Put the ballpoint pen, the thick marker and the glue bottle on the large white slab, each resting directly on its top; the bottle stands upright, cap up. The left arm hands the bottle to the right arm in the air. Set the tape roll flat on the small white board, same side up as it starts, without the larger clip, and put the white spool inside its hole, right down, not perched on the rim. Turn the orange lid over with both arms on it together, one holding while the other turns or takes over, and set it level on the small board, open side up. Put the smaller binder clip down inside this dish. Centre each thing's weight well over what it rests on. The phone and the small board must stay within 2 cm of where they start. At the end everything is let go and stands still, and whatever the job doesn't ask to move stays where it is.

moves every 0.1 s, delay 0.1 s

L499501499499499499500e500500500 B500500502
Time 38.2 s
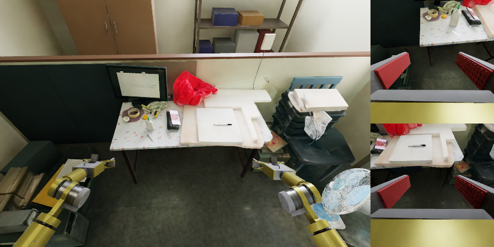C545 R601695377499565576600503499084e606641234 L396699379500568574600502498085e388641238 E500545

R502499501 L499498498499496496500e499500502
R502499502 L496502493496492493500e498500502
L494505488493489490500e497499504
L493507483492486488500e495499504
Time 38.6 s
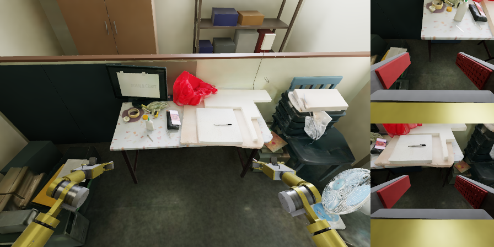C545 R601695377499565576600503499084e606641233 L394703374499573568600494508085e387641238 E500545

L493507478490483487500e494499504
L494508472488481486500e494499505
L495506469488479486500e493499505
L496505465487478487500e492498505
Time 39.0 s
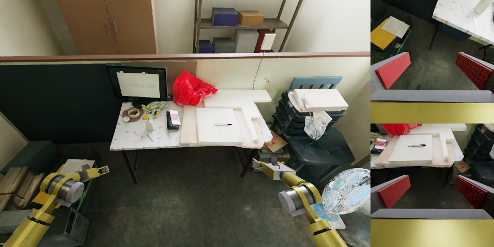C545 R601695377499565576600503499084e606641233 L390709361497586552590480538085e384640240 E500545

L498503462486478488500e492498506
L499500460486478489500e493498506
L500497459486478490500e493498506
L501495460486479492500e493498506
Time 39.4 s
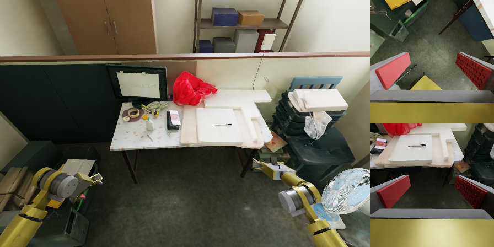C545 R601695377499565576600503499084e606641233 L388711341499596528566480572085e381640242 E500545

L501493462487481495500e493498506
L500491466489483497500e494498505
L500490471491486498500e495498504
L500490477492489498500e496499504
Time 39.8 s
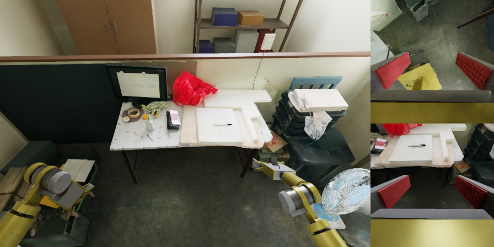C545 R601695377499565576600503499084e606641233 L387709322500600506541495591085e378639244 E500545

L500492485495492499500e498499504
L500494494498496500500e499500502
L502496501e500500502
L502497504
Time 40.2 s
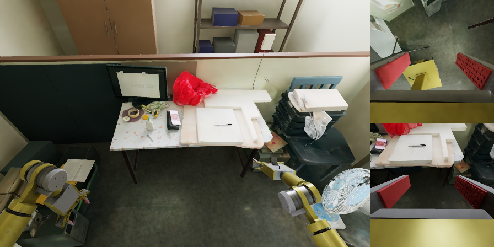C545 R601695377499565576600503499084e606641233 L386707314500600497532502595085e376638244 E500545

L502497505
L501498505
L501498504
L502498504
L501499503
L500499502
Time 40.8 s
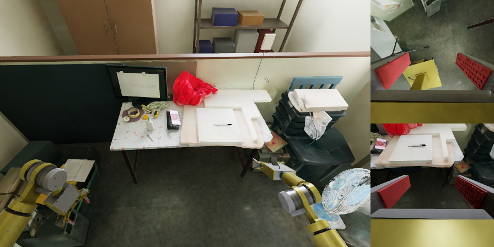C545 R601695377499565576600503499084e606641233 L386707315500600498532502595085e376638245 E500545

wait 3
R499501499e500500500
R495502498499502503500e500500501
R490506496497504507500e499500502
R485508494496504509500e498500503
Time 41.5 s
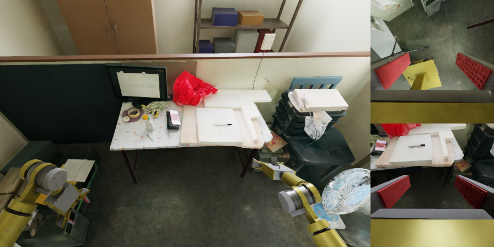C545 R600696376499566575600506496084e606641234 L386706315500600498532502595085e376638245 E500545

R480510493495506511500e498500504
R476512491493508514500e498500505
R473514488492508515500e498500505
R470514485491509516500e497500505
